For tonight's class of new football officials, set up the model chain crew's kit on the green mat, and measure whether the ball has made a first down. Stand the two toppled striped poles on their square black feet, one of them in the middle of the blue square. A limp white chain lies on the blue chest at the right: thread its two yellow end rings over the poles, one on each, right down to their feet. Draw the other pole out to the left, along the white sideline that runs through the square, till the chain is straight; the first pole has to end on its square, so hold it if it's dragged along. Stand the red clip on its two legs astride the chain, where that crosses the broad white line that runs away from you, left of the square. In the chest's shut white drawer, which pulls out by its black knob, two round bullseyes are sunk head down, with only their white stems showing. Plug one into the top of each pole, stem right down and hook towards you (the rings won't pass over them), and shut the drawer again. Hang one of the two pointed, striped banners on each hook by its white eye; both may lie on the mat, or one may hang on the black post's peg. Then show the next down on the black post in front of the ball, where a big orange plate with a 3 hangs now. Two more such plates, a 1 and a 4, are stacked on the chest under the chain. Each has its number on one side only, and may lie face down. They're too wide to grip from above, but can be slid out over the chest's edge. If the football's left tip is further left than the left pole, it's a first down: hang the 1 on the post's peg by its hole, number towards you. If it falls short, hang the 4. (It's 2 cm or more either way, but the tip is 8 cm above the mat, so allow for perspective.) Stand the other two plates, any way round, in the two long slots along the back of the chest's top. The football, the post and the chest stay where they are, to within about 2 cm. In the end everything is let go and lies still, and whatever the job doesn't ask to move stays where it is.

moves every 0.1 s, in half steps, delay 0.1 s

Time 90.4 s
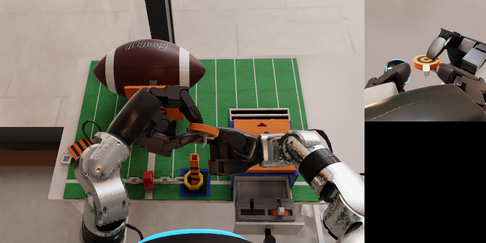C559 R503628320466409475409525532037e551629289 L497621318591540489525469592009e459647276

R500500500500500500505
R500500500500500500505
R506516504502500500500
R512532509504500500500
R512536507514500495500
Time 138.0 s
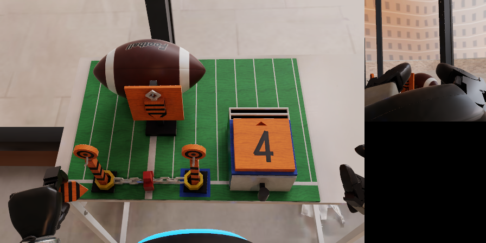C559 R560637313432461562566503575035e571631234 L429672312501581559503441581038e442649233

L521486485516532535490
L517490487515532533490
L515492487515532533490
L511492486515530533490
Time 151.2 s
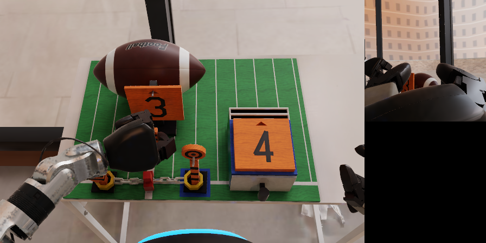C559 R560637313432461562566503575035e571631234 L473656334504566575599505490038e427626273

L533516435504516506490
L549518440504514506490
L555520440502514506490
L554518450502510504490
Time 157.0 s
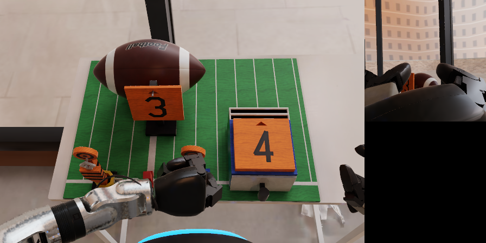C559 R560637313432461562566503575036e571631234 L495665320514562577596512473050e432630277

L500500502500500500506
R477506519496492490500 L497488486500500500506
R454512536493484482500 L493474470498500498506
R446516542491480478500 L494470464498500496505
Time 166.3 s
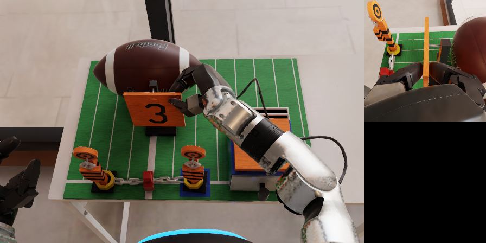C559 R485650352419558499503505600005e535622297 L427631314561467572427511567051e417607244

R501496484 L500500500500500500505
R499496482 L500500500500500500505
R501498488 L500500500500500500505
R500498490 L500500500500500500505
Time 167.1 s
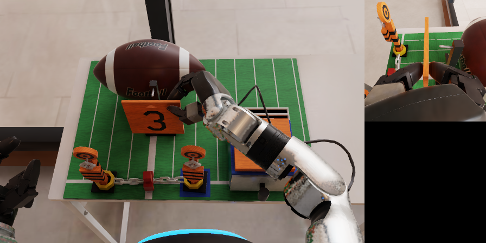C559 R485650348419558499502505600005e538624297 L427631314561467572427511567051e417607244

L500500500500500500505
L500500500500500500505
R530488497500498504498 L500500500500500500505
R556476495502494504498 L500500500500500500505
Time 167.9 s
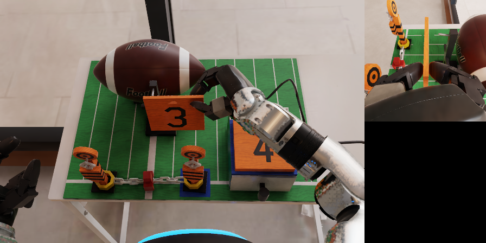C559 R496646348418557497499505600005e548622295 L427631314561467572427511567051e417607244

R561464521508496504498 L500500500500500500505
R563466527508498504498 L500500500500500500505
R565468531508500502498 L500500500500500500505
R571478531506502502498 L500500500500500500505
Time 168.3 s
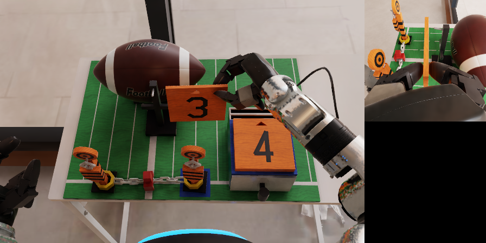C559 R509640351417556496496502600005e555618292 L427631314561467572427511567051e417607244

R577488528 L500500500500500500505
R577496524 L500500500500500500505
R579504518502504498498 L500500500500500500505
R576512511 L500500500500500500505
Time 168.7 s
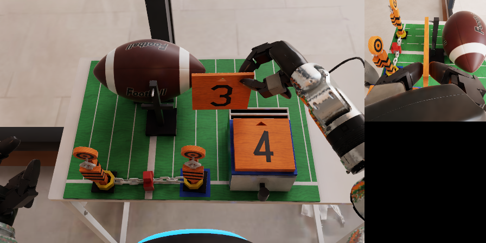C559 R520638355416555497497500600005e558616291 L427631314561467572427511567051e417607244

R572514509 L500500500500500500505
R554510506 L500500500500500500505
R548508504500504498498 L500500500500500500505
R542508502 L500500500500500500505
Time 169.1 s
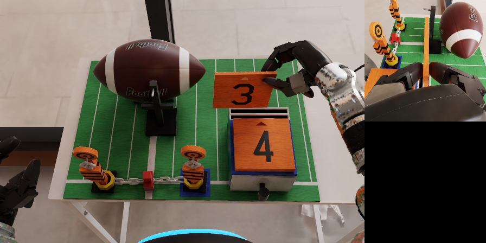C559 R530640357417555498498500600005e559616290 L427631314561467572427511567051e417607244

R538508502 L500500500500500500505
R532506501 L500500500500500500505
R528506501 L500500500500500500505
R526508501 L500500500500500500505
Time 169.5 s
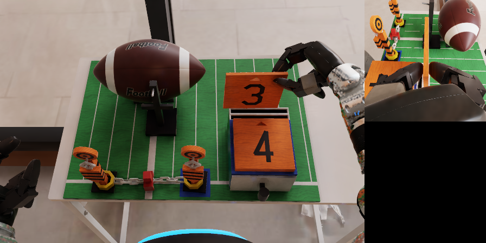C559 R535641357417556499499500600005e559616290 L427631314561467572427511567051e417607244

R520506501 L500500500500500500505
R518506501 L500500500500500500505
R516508499498502500498 L500500500500500500505
R514508501 L500500500500500500505
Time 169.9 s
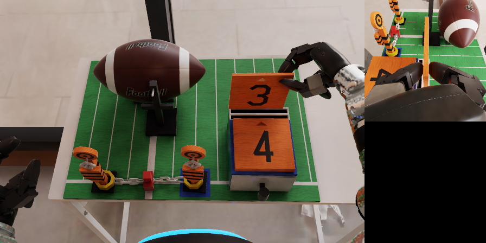C559 R538642357417556499499500600005e559616290 L427631314561467572427511567051e417607244

R510506498 L500500500500500500505
R508504498 L500500500500500500505
R506502498 L500500500500500500505
R506500500 L500500500500500500505
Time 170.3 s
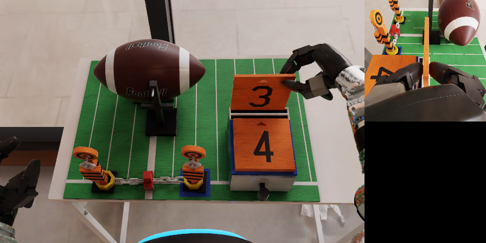C559 R539643357417556499499501600005e559617290 L427631314561467572427511567051e417607244

R506500500 L500500500500500500505
R506500500 L500500500500500500505
L500500500500500500505
L500500500500500500505
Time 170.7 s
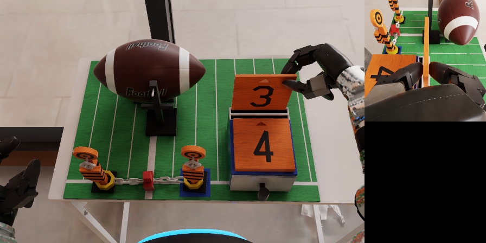C559 R539643357417556499500501600005e559617290 L427631314561467572427511567051e417607244

R502502500 L500500500500500500505
R504504500 L500500500500500500505
R504510500 L500500500500500500505
R502514500 L500500500500500500505
R498518498 L500500500500500500505
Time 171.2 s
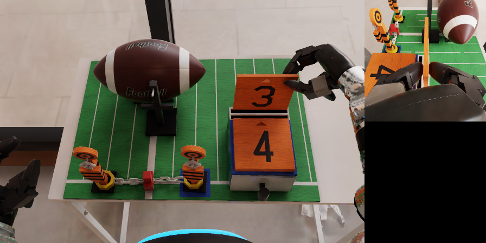C559 R540643357417556500500501600005e559617290 L427631314561467572427511567051e417607244

R498518498 L500500500500500500505
R498516500 L500500500500500500505
R498516502 L500500500500500500505
R500518500 L500500500500500500505
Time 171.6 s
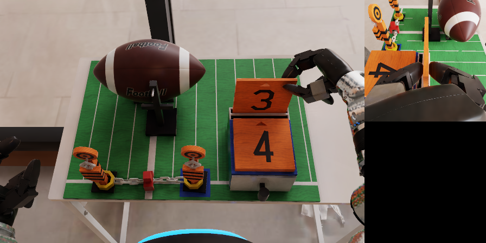C559 R540646357417556499500501600005e558618290 L427631314561467572427511567051e417607244

R498516498 L500500500500500500505
R498516498 L500500500500500500505
R498516500 L500500500500500500505
R498516500 L500500500500500500505
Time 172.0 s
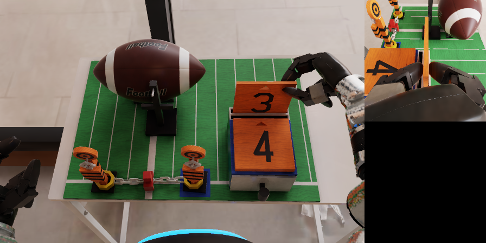C559 R540648357417556499500501600005e557619291 L427631314561467572427511567051e417607244

R500516500 L500500500500500500505
R498518500 L500500500500500500505
R498518500 L500500500500500500505
R498516498 L500500500500500500505
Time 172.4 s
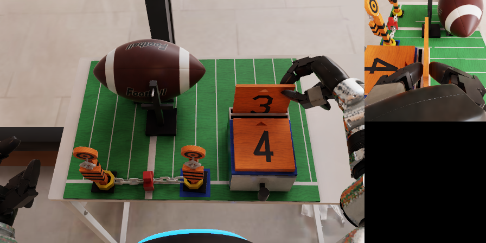C559 R540651357417556500500501600005e555621291 L427631314561467572427511567051e417607244

R500516498 L500500500500500500505
R498514500 L500500500500500500505
R498516500 L500500500500500500505
R500514500 L500500500500500500505
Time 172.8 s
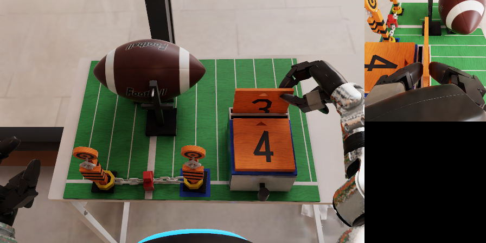C559 R540654357417555500500501600005e553622292 L427631314561467572427511567051e417607244

R498512500 L500500500500500500505
R498514500 L500500500500500500505
R498514500 L500500500500500500505
R498510502 L500500500500500500505
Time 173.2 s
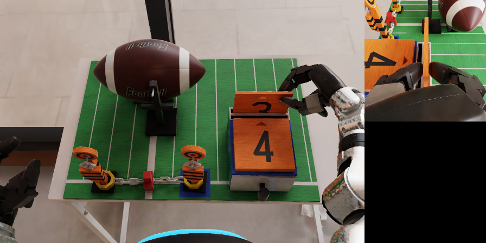C559 R540656357417555500501501600005e550623293 L427631314561467572427511567051e417607244

R498508502 L500500500500500500505
R498508502 L500500500500500500505
R498508502 L500500500500500500505
R498506502 L500500500500500500505
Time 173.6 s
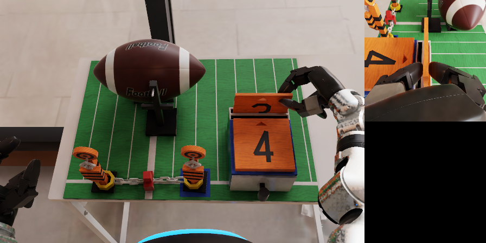C559 R540657356417556501501500600005e549623294 L427631314561467572427511567051e417607244

R498504502 L500500500500500500505
R498504502 L500500500500500500505
L500500500500500500505
L500500500500500500505
L500500500500500500505
L500500500500500500505
L500500500500500500505
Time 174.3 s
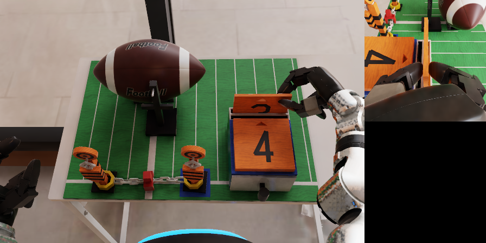C559 R540658356417556501501500600005e549623294 L427631314561467572427511567051e417607244

L500500500500500500505
L500500500500500500505
L500500500500500500505
L500500500500500500505
L500500500500500500505
L500500500500500500505
L500500500500500500505
L500500500500500500505
L500500500500500500505
L500500500500500500505
L500500500500500500505
L500500500500500500505
L500500500500500500505
L500500500500500500505
L500500500500500500505
L500500500500500500505
R500500500500500500528 L500500500500500500505
R500500500500500500528 L500500500500500500505
R500500500500500500522 L500500500500500500505
R502498502502500500515 L500500500500500500505
R502498502502500500510 L500500500500500500505
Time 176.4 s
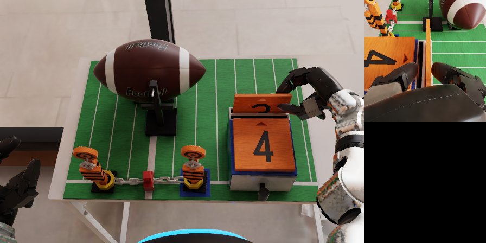C559 R540658356417556500500501600019e549623294 L427631314561467572427511567051e417607244

R502498502502500500508 L500500500500500500505
R502500502500500500506 L500500500500500500505
R502500500500500500505 L500500500500500500505
R502500500500500500505 L500500500500500500505
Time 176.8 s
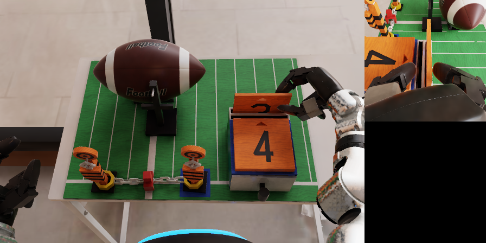C559 R540658356417556500500501600024e550623294 L427631314561467572427511567051e417607244

R500500500500500500505 L500500500500500500505
R510480500500500500505 L500500500500500500505
R520462499500500498500 L500500500500500500505
R514450493498494492505 L500500500500500500505
R501450484497488486505 L500500500500500500505
R473460471493478480506 L500500500500500500505
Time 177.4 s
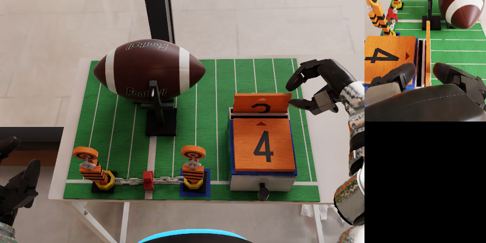C559 R545652356420560499499501600025e555620292 L427631314561467572427511567051e417607244

R456472466491472476506 L500500500500500500505
R460480462491472472507 L500500500500500500505
R462488464489470469507 L500500500500500500505
R465498466487472469508 L500500500500500500505
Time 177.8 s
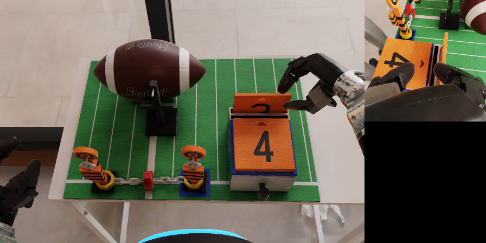C559 R538647350431571484484507598027e562615288 L427631314561467572427511567051e417607244

R469502471487472469507 L500500500500500500505
R473506471489472469508 L500500500500500500505
R473508471489472469507 L500500500500500500505
R469512467489472467508 L500500500500500500505
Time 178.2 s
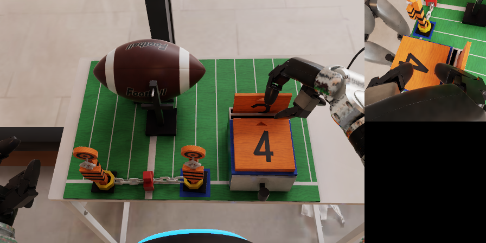C559 R533647344449580467469518593030e561612289 L427631314561467572427511567051e417607244

R470514465491472468507 L500500500500500500505
R470514465491472468507 L500500500500500500505
R467514466491472468506 L500500500500500500505
R469514475491474470506 L500500500500500500505
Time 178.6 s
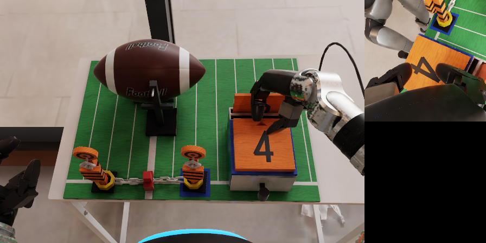C559 R527650338472585455458532585033e560610291 L427631314561467572427511567051e417607244

R475514481493478472505 L500500500500500500505
R480512489495484478505 L500500500500500500505
R484510493497488482500 L500500500500500500505
R486508497499490486500 L500500500500500500505
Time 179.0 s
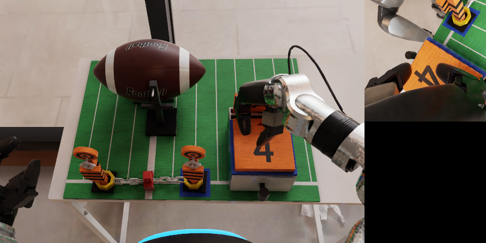C559 R522654333493585448452543577034e556610293 L427631314561467572427511567052e417607244

R488504499501490488500 L500500500500500500505
R490504502501492488500 L500500500500500500505
R492500502500494490500 L500500500500500500505
R492502504500494490500 L500500500500500500505
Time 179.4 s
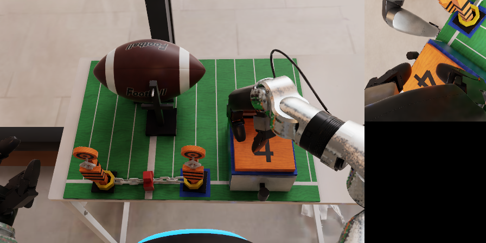C559 R520656332502584446451548573034e553610295 L427631314561467572427511567052e417607244

R492502504502494490500 L500500500500500500505
R492500506502496494500 L500500500500500500505
R496496506 L500500500500500500505
R498494508 L500500500500500500505
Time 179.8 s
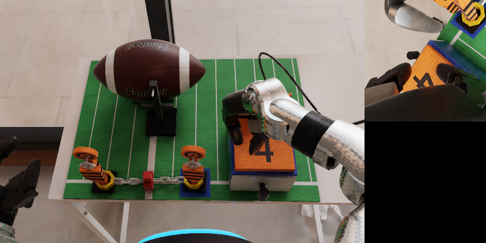C559 R519657331510583445451552570035e551610296 L427631314561467572427511567052e417607244

R498492508 L500500500500500500505
R498492508 L500500500500500500505
R496492506 L500500500500500500505
R498492506 L500500500500500500505
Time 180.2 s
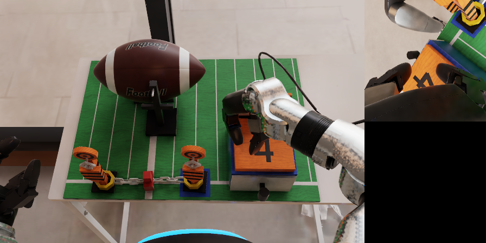C559 R519657331510583445451552570035e551610296 L427631314561467572427511567052e417607244

R496494504 L500500500500500500505
R498496504 L500500500500500500505
L500500500500500500505
L500500500500500500505
